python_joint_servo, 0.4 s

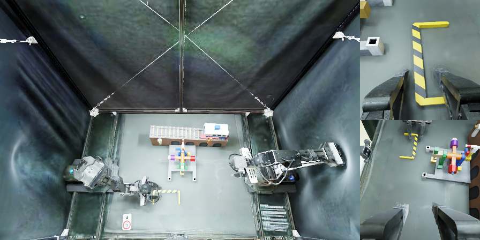R joints 6 -49 36 0 66 0, -27 -237 284, -6 59 -81, 99 12 1, 33. L joints -30 16 65 -34 -54 5, -92 120 11, 0 -87 -49, -100 0 1, 34. Camera -228 7 1228, 44 0 -90, 0 -100 0
right.servo_j([0.107, -0.855, 0.620, -0.003, 1.152, 0.005])
right.gripper.move(0.033)
left.servo_j([-0.530, 0.286, 1.128, -0.589, -0.950, 0.092])
left.gripper.move(0.034)

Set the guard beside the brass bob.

right.gripper.move(0.034)
left.servo_j([-0.517, 0.281, 1.131, -0.582, -0.940, 0.092])
left.gripper.move(0.000)
